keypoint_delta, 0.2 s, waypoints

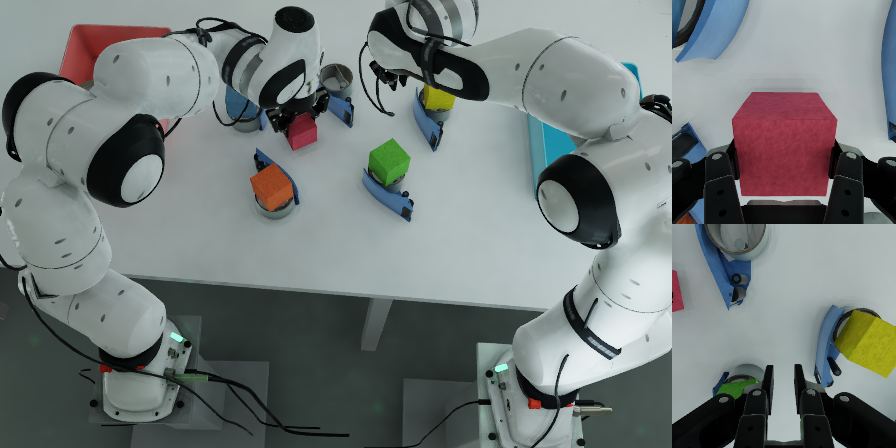R 141 1016 766, 0 100 0, 90 0 45, 21. L -69 1143 736, -2 100 1, 89 2 46, 61. Camera 1195, 1 92 40, 100 -1 0

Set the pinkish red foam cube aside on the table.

R500500500 L508514507476500480537502512
